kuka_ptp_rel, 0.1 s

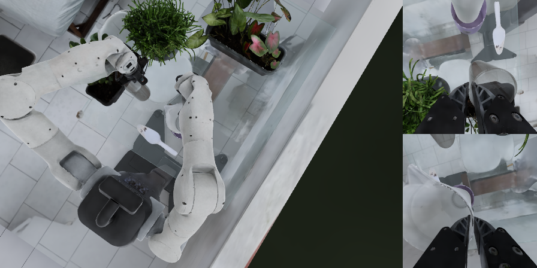R joints 48 -94 -54 -76 92 44 59, 421 14 281, -7 2 -100, 98 -18 -7, 3. L joints 119 48 -110 -100 -43 13 -68, 398 291 267, -1 1 -100, -98 17 1, 4. Camera 302 -111 1191, 6 4 -100, 58 -82 0

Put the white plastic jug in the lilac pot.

R: PTP_REL {A1 -0.79, A2 0.00, A3 -0.01, A4 -0.59, A5 0.39, A6 -0.05, A7 -1.54}
R: GRIP(0.0)
L: GRIP(0.0)
